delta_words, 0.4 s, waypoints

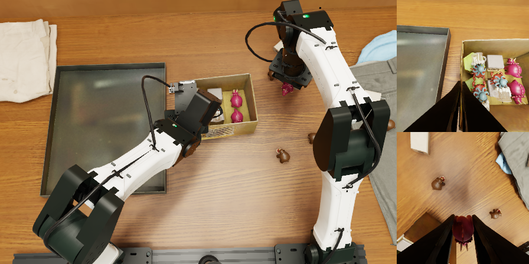R 239 790 427, 18 98 5, 82 -12 -56, 31. L -39 808 351, -6 76 65, 100 1 8, 5. Camera 898, -1 94 34, 100 1 0

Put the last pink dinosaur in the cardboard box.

R left 57 up 31 near 9 tipaway 1 ccw 16 tipright 1 close 31 L left 1 up 1 tipaway 0 close 5
